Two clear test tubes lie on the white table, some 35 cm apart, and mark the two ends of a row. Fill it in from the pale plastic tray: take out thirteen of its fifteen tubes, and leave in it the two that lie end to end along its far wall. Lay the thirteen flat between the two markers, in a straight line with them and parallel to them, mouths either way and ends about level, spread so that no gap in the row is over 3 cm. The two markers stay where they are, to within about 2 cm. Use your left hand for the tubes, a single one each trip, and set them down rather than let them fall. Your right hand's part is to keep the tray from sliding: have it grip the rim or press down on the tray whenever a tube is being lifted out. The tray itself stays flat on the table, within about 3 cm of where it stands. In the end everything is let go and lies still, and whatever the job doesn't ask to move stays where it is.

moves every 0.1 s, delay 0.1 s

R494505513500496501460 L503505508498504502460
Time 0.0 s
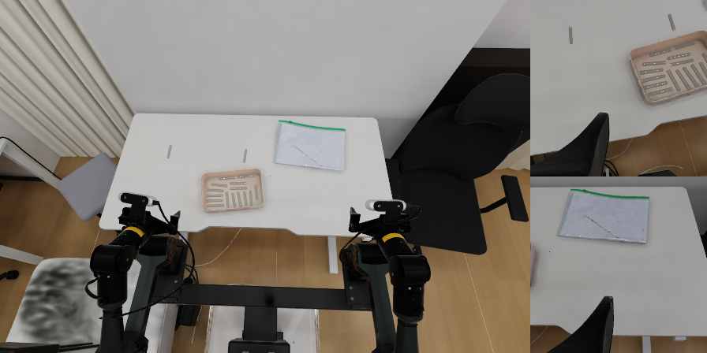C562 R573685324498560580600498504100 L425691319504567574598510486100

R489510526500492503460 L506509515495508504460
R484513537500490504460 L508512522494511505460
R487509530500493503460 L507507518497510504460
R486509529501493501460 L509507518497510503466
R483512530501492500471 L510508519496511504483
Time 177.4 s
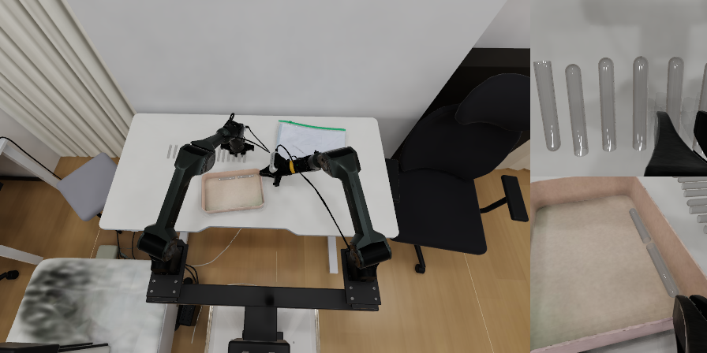C562 R494761392412547506506500600004 L469765418495599515600506495020

R503467508502503501500 L497467492
R502470508502503502500 L496474489
R502473507502502503500 L497479488
R501475506502502503500 L497482490
R500476507502501503500 L498484492
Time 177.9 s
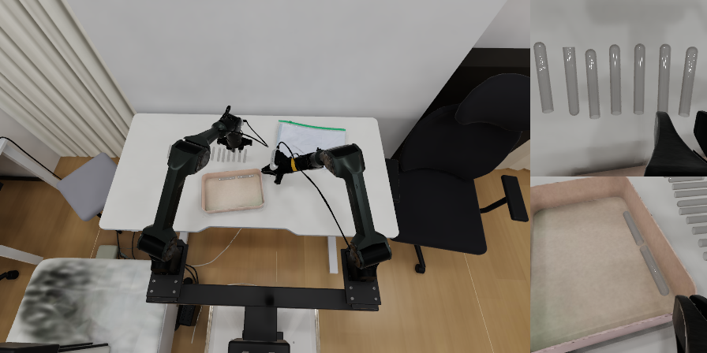C562 R496757392414550508510500600004 L468755416495599515600506495020

R500476507502501504500 L499486493
R499476507502501504500 L499487493
R500477506502501504500 L499488493
R500477507502501504500 L499488494
R500477507503501504500 L500488495
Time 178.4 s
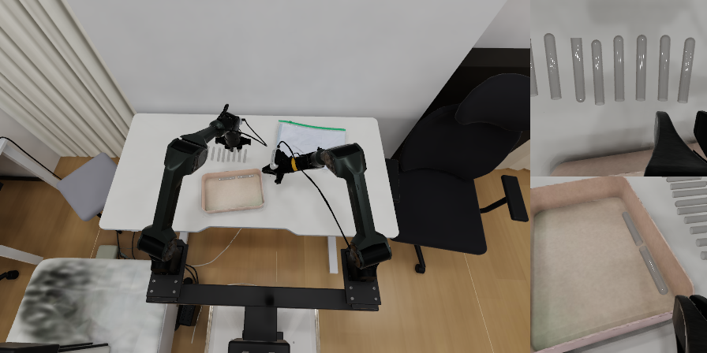C562 R497756392415551509511501599004 L467751414495599515600506495020

R500478508503501504500 L500491496
R499479508503501504500 L500494496
R499479508502501504500 L501496496
R499479508502501504500 L501496497
R498479508502500505500 L501496498
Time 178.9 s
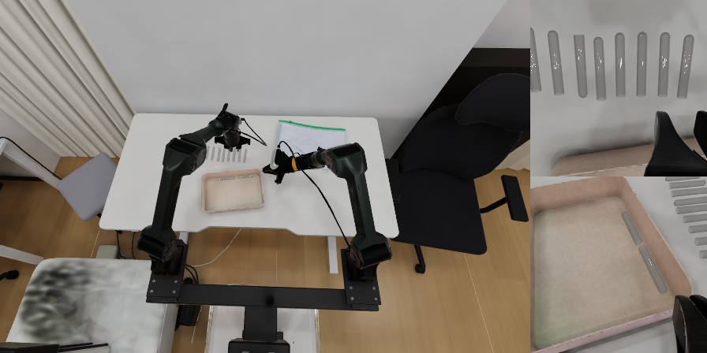C562 R497755392415552510512500599004 L467750413495599515600506495020

R498479508503500505500 L501495498
R498480508503500505500 L501495498
R498480507503500505500 L501495498
R498480508503500505500 L501495498
R498480508503500505500 L501495498
R498480507503500505500 L501496498
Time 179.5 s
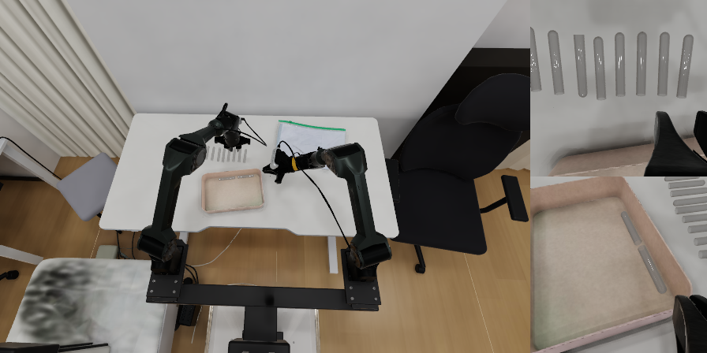C562 R497755392415552510512501599004 L467749413495599515600506495020

R498480507503500505500 L501498498
R498480507503500505500
R498480507502500505500
R498480507502500505500
R498482506502500504500
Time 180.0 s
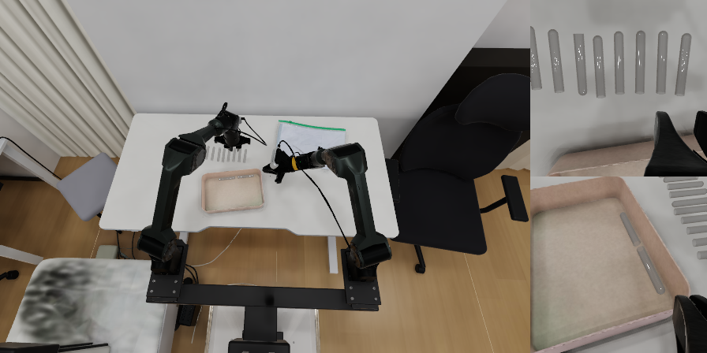C562 R497755392415552510512500599004 L467749413495599514600506495020

R498483505502500504500
R498483505502500504500
R498484505502500504500
R498485504501500504500
R498485504501500504500
R498485504501500504500
R498485504502500504500
R498485504502500504500
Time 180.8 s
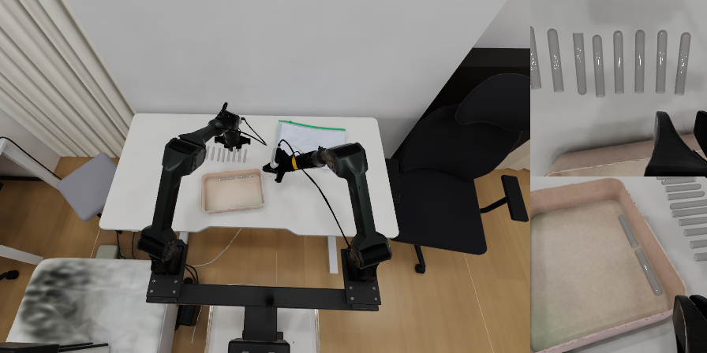C562 R497754393415551511512499599004 L467748413495599514600506494020

R498487504501499504500
R498489503501499503500
R498490503501499503500
R498490503501499503500
R498490503501499503500
R498490502501499503500
R498490503501499503500
R498490503501499503500
R498490503501499503500
R498490503502499503500
R498490503502499503500
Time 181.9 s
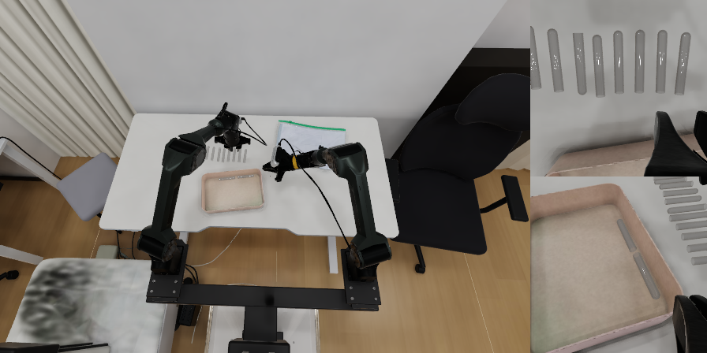C562 R497752393414550511513500599004 L467748413495599514600506494020

R498492502
R498492503
R499492503
R499493503
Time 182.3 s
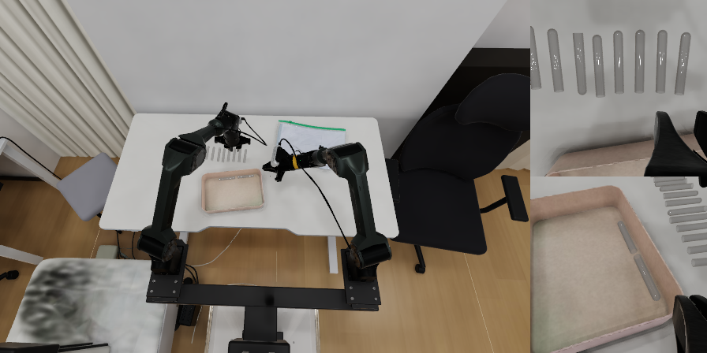C562 R497752393414550511513500599004 L467748413495599514600506494020

done
